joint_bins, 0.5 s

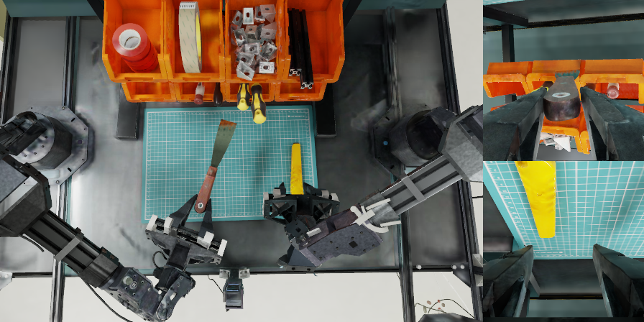R joints 35 17 11 -25 84 -46, -122 -137 99, 54 -3 -84, 4 100 -1, 46. L joints -45 31 -5 57 100 56, -158 67 154, 86 -30 -42, 34 94 2, 25. Camera -179 0 798, 17 -3 -99, -1 -100 3

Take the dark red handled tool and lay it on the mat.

66 144 30 201 152 79 191 128 128 128 128 128 128 0
